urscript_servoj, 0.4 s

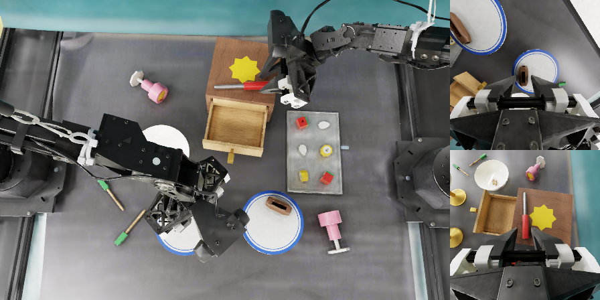R joints -34 2 29 44 34 -67, 178 -69 130, -3 64 -77, 100 3 -2, 29. L joints -9 9 9 -7 65 39, -90 61 121, -13 -10 -99, -70 72 2, 35. Camera -173 1 787, 29 1 -96, 3 -100 -1
servoj([-0.5994, 0.0398, 0.4990, 0.7701, 0.5871, -1.1729]) # right
rq_move(133) # right
servoj([-0.1655, 0.1617, 0.1574, -0.1302, 1.1266, 0.6877]) # left
rq_move(111) # left

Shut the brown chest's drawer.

servoj([-0.6753, -0.0749, 0.5079, 0.6882, 0.6775, -1.0950]) # right
rq_move(132) # right
servoj([-0.1126, 0.1959, 0.0037, -0.0852, 1.2443, 0.5264]) # left
rq_move(255) # left
